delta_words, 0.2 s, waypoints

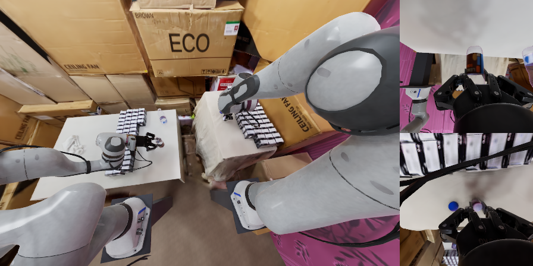R 234 661 460, 1 100 1, 8 1 -100, 31. L -242 795 310, 81 55 19, -23 0 97, 47. Camera 904, 7 89 45, 100 -7 0

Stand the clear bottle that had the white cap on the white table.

R left 1 down 6 near 1 tipaway 0 close 30 L left 2 down 14 away 1 tipaway 0 close 40
